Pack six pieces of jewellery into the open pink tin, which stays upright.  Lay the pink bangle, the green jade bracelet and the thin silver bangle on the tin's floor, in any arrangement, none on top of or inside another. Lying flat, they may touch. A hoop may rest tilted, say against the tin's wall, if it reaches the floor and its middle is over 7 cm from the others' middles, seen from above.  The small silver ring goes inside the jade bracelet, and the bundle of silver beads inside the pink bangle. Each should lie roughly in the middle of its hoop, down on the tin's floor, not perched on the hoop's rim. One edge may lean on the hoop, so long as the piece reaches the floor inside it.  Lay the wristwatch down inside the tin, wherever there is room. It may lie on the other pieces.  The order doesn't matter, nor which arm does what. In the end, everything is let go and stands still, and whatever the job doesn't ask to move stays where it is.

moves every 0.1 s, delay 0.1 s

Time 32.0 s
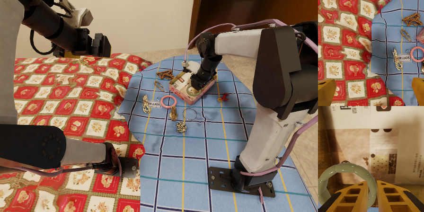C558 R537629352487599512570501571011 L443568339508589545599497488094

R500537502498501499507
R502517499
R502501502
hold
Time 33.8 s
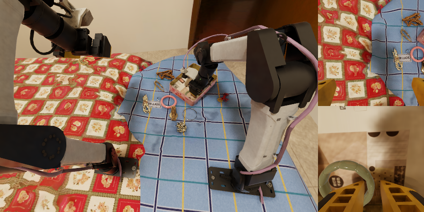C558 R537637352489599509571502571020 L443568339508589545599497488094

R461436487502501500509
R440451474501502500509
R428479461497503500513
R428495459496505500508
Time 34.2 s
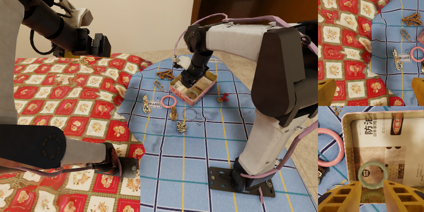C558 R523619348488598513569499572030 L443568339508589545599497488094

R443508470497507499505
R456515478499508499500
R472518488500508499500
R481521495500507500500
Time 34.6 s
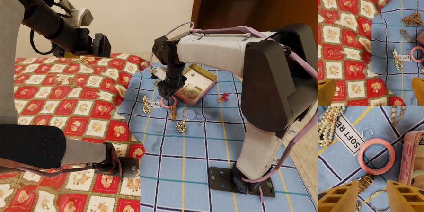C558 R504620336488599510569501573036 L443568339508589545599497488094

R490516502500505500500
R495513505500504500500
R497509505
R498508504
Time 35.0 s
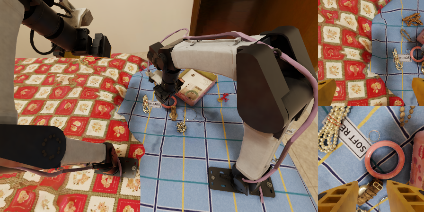C558 R500623334488599511573501569036 L443568339508589545599497488094

R499508503
R499508503
R499508502
R499507502
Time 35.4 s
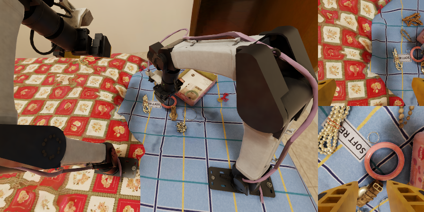C558 R500624335488599511573501568036 L443568339508589545599497488094

R499505502
R499505502
R499505502
R499505502
R499505502
R499504502
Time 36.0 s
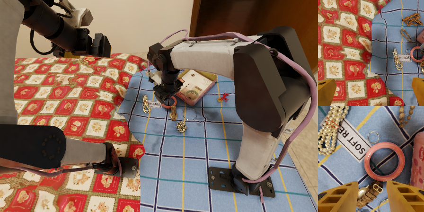C558 R500624335488599511573501568036 L443568339508589545599497488094

hold
R499498502
R499497502
R499498501
R499497501
R499498501
R499498501
R499498501
R499498501
R499498501
R497506500
R494515500
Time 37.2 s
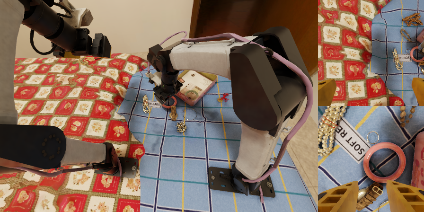C558 R500626335489599510573501568036 L443568339508589545599497488094

R491527498
R490537495
R494535495
R496528498
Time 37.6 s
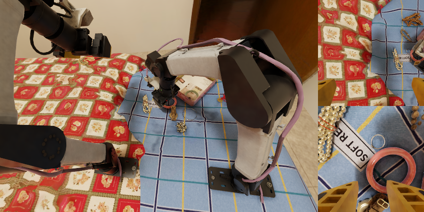C558 R497633334489599510573501568036 L443568339508589545599497488094

R498520500
R500517500
R501517498
R502518496
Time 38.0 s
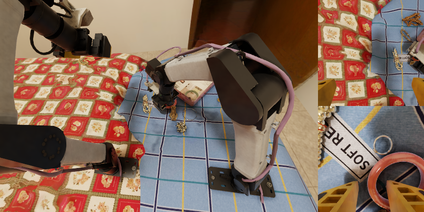C558 R497639334489599511573501568036 L443568339508589545599497488094

R502512497500500499494
R501509497500500499494
R502509498499500499466
R503509498499500498469
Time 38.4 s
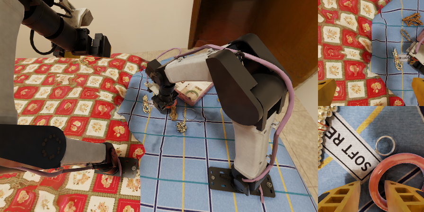C558 R496639334488599511573501568022 L443568339508589545599497488094

R504509497499500498488
R504509497499500498489
R504509497499500498489
R504509497499500498489
R503494497
R501478498
R500457496
R497436496
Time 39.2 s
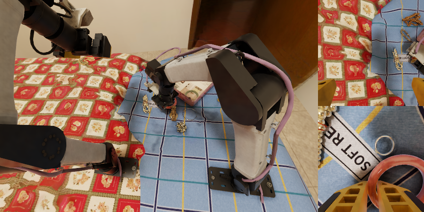C558 R496638334489599511573501568012 L443568339508589545599497488094

R509425503500505500490
R524421509500511501490
R547441520500519500490
R565463529498526499490
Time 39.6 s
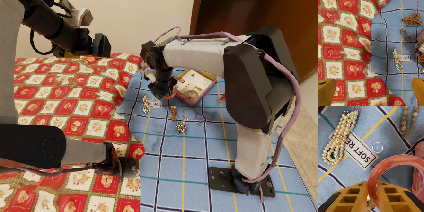C558 R495623337489599512575500567012 L443568339508589545599497488094

R575482533497529499490
R573488535498530499490
R564491536499528500490
R558494536500526500490
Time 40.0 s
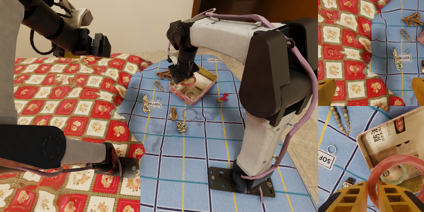C558 R519615350494599514592501538012 L443568339508589545599497488094

R546504528499522500490
R537512521499519500490
R523514512499514500490
R514512510501510500490
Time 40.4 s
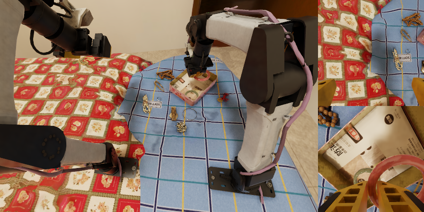C558 R534618359498599514599500516012 L443568339508589545599497488094

R507504507502506500490
R505500504502504500490
R506500502
R506500501
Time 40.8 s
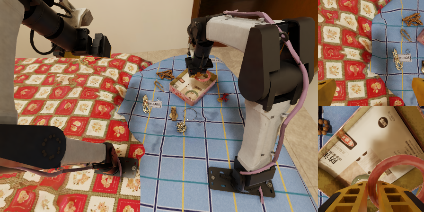C558 R534620361498599515599500510012 L443568339508589545599497488094

R506500500
R506500499
R506500499
R506500499
R506500499
R506500499
R505500499
R503499499
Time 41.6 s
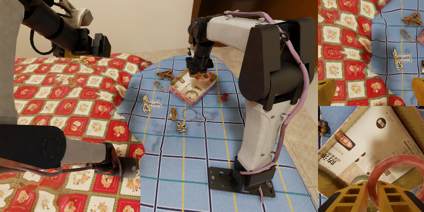C558 R535620362499599515600500509012 L443568339508589545599497488094

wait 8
R502506504
R505513509500498500490
R505528509
R505543507
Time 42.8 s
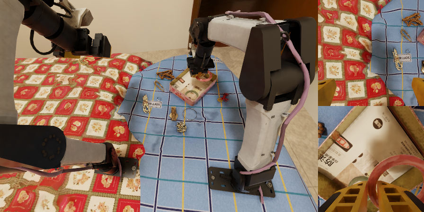C558 R537621363499599516600500508012 L443568339508589545599497488094

R502546503
R500540503
R498528506502497501490
R498522507503498501490
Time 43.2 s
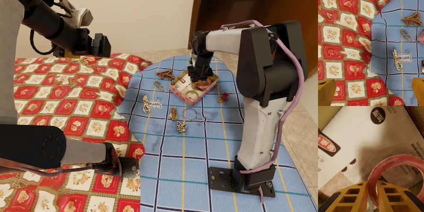C558 R538633361500599513600499508012 L443568339508589545599497488094

R498519507502498501490
R498519505
R499515504
R499511502
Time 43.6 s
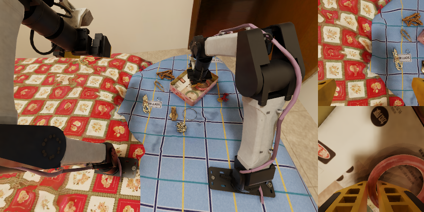C558 R538638362499599515600500508012 L443568339508589545599497488094

R499505503500498501514
R499502503500498501510
R498502502500498501508
R498501502
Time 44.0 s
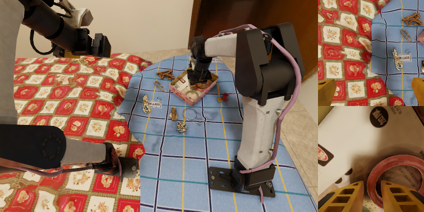C558 R538638363499599515600500508022 L443568339508589545599497488094

R498502502
R498502502
R498502502
R498502502
R498502502
R498502502
R498502502
R499501502
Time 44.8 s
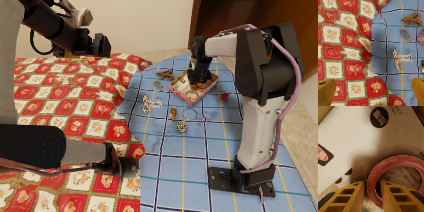C558 R538638363499599516600500509021 L443568339508589545599497488094

R499501501
hold
R499500502
R499500502
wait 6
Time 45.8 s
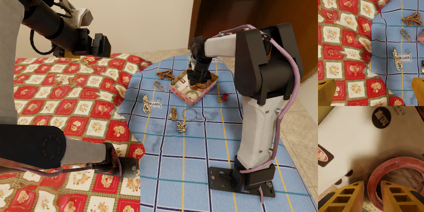C558 R538639363498599515600500510021 L443568339508589545599497488094

hold
R500488500
R500478500
R499456493
R500438484
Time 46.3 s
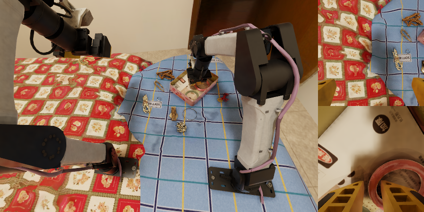C558 R538637364498599516600500510021 L443568339508589545599497488094

R498439456498487499500
R495445434498474499500
R493467415497466499507
R490489409495462498507
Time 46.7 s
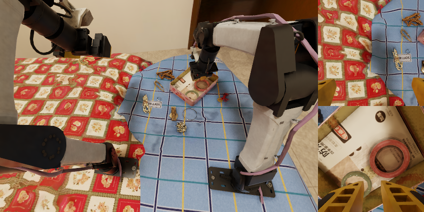C558 R539621355497598517598500521022 L443568339508589545599497488094

R489508423495468498505
R491516440497475499500
R493516462500484500500
R494513475502489501500
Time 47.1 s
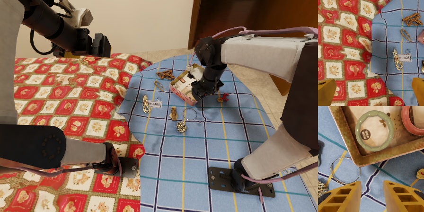C558 R537623331495600508588501548028 L443568339508589545599497488094

R494504488503493501500
R495499495503496502500
R496496497503497501500
R496496495502498501500
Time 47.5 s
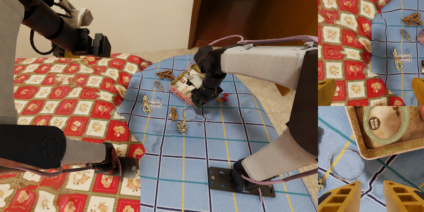C558 R537626328494599508585501553028 L443568339508589545599497488094

R497496494
R497496493
R497496493
R497496493
R498496493
R498496493
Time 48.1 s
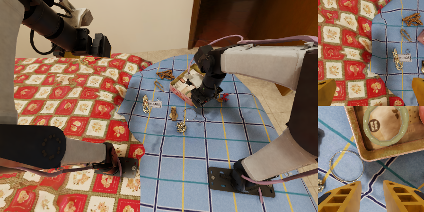C558 R537626328494599509585500553028 L443568339508589545599497488094

R498497493
R498499493
R498500493
R499500493
R499500493
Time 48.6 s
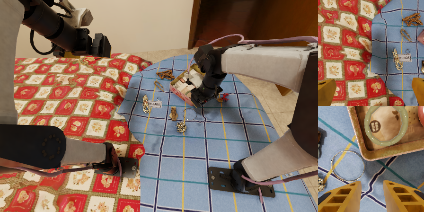C558 R536625328494599510585500553028 L443568339508589545599497488094

R499499495
R499498496
R499498496
R496509496
R492519495
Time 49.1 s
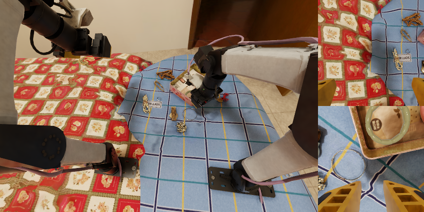C558 R536625327494599510585500553028 L443568339508589545599497488094

R490528495
R489533497
R493531500
R496527500
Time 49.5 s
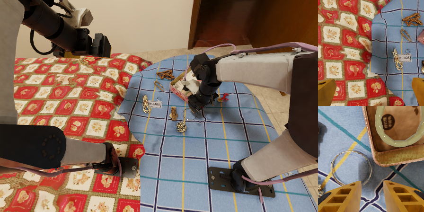C558 R534633325493599509583500556028 L443568339508589545599497488094

R499521500
R500519499
R500519498
R501519497
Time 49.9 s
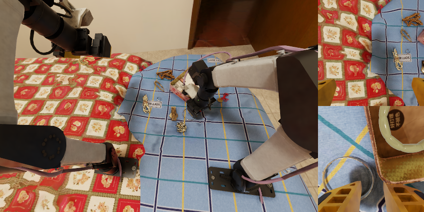C558 R533638325493599510583500556028 L443568339508589545599497488094

R500510498499502500495
R500504498498502500495
R501503496497502499474
R501503495497502499476
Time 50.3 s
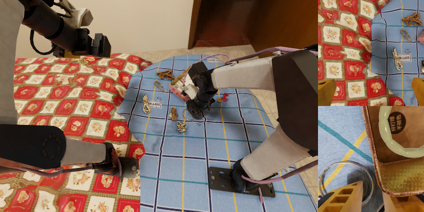C558 R533640326492599512583500556017 L443568339508589545599497488094

R501503495497502499491
R501504496497502499500
R501504496497502499500
R501504496497502499500
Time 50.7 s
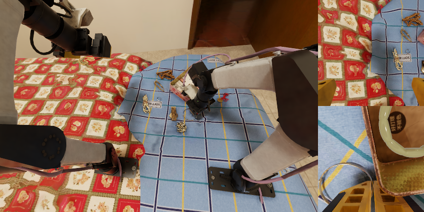C558 R533640326492599512583500555003 L443568339508589545599497488094

R502488495497502499498
R502472495497501499498
R503449498
R504431502
R505435523
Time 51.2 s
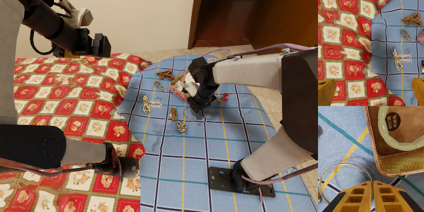C558 R533632326493599510583501555003 L443568339508589545599497488094

R505449540
R506472556495499498498
R506490562493498498498
R504499560493497498498
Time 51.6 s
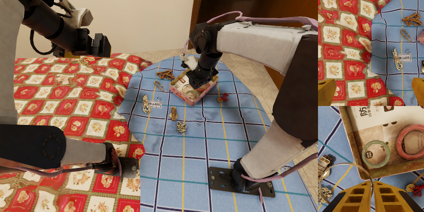C558 R532614341491598516584499554003 L443568339508589545599497488094

R503499559495496499498
R503506548496497499498
R504514538496497499498
R506519520494498499498
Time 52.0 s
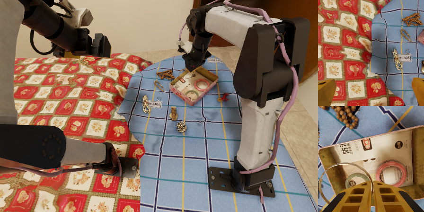C558 R531615367492599515583498556003 L443568339508589545599497488094

R505518511494498499498
R505511503496499500498
R504504500
R504501500
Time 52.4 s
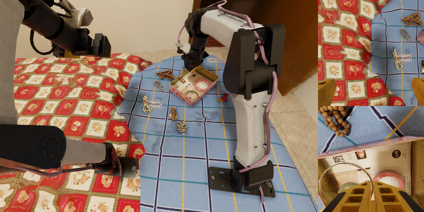C558 R531620371493599510582500557003 L443568339508589545599497488094

R504501500
R504501500
R504500500
R504500500
R504500500
R503501500
R502501500
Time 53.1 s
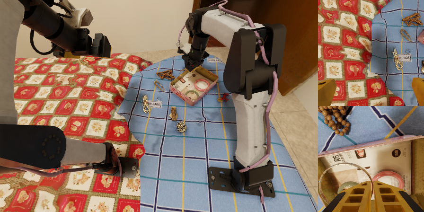C558 R531620371493599510582500557003 L443568339508589545599497488094

R502501501
R502501500
R502501500
R502501501
R502501500
R502501501
R502501501
R502501500
R505509501
R508518502499501500498
R509533504499502500498
R508545505
R504545506
R501541507
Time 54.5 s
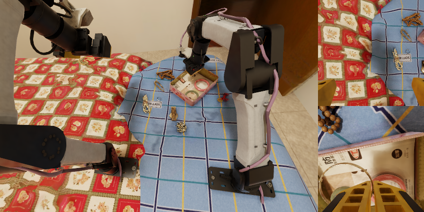C558 R533626371493599509583501556003 L443568339508589545599497488094

R500531507
R501524506
R501520503
R502520501
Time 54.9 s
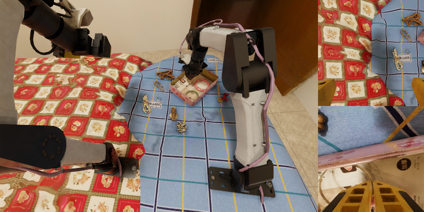C558 R533636372493599509583501556003 L443568339508589545599497488094

R502518499
R502514500
R502507500500501500514
R501503501499501500510
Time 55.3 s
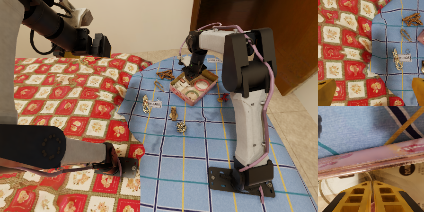C558 R533638372493599510583500556003 L443568339508589545599497488094

R502503500499501500507
R502503500
R502503500
R502503500
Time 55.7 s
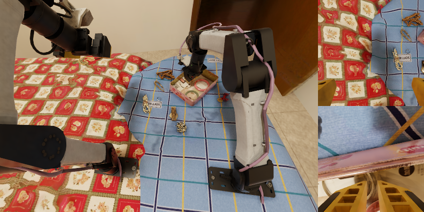C558 R533638372493599510583500556013 L443568339508589545599497488094

R502503500
R502503499
R502503500
R501502500
R501502500
R501502500
R501502500
R501502500
R501502500
R501491500
R501480500
R496458496
R491440492
R469444477499497500513
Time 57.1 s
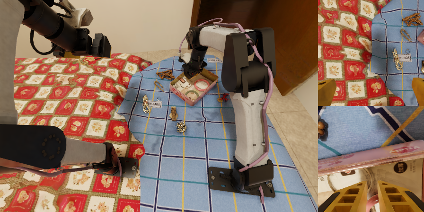C558 R533633374493599510583500556013 L443568339508589545599497488094

R450451463499494499513
R430467449498491499519
R423479445498491498512
R431493449498493498517
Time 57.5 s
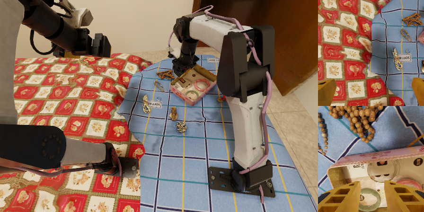C558 R517622365492599509578501562033 L443568339508589545599497488094

R440502455499495498511
R455511466500498498506
R466516476
R478514488504502500500
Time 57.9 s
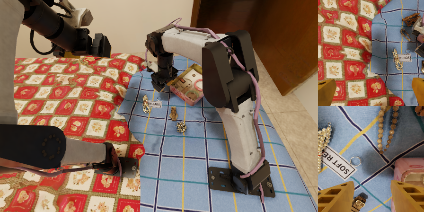C558 R497625349494600502572504569046 L443568339508589545599497488094

R486513494504502500500
R493506500504502500500
R496501502504502500500
R498500501504501499500
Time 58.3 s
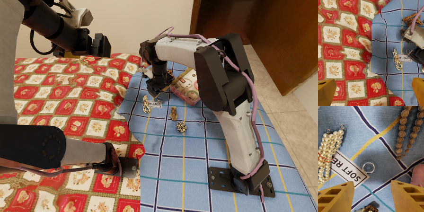C558 R493629347493600503573503569046 L443568339508589545599497488094

R499500499503501499500
hold
R499499498
R499498498
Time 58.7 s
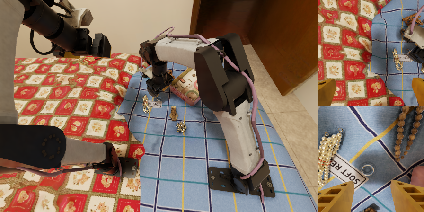C558 R492630347493600504573503568046 L443568339508589545599497488094

R499498498
R499498498
R499498498
R499498498
R499497498
R499496499
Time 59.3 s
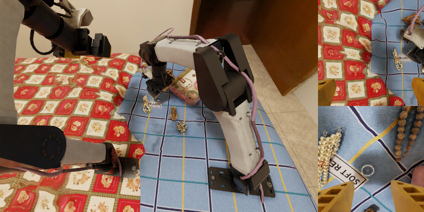C558 R492631347494600504573502568046 L443568339508589545599497488094

R499494500
R500494501
R500494501
R500494501
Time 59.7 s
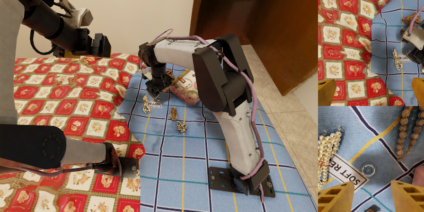C558 R492631347495600505573501568046 L443568339508589545599497488094

R498499499499500503500
R497505498498500504500
R496511497497500505500
R495515497496500506500
R495517499497500505500
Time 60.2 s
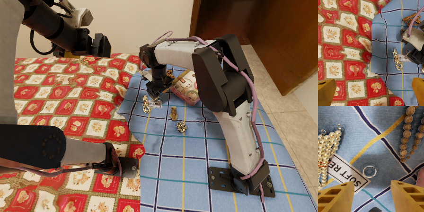C558 R492633346494600504573502568046 L443568339508589545599497488094

R495518500498500504500
R497515500498499503500
R498512500498500502500
R499509500498500502500
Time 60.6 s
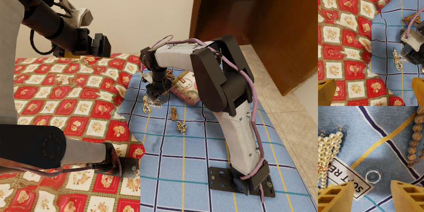C558 R491636345491600503573504568046 L443568339508589545599497488094

R499509499497500501500
R500509499497500501500
R500508499497500501500
R500508499497500501500
R500508499497500501500
R500508498497499501500
